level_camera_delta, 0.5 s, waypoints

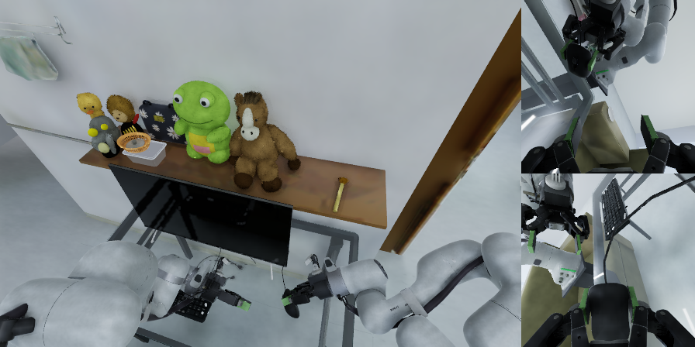R 61 989 344, -90 43 -10, 27 72 64, 52. L -69 934 299, 92 18 -34, 4 -92 -38, 80. Camera 1141, -2 71 70, 100 3 0

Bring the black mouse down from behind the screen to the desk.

R477491496486511529460 L533548505506489484499
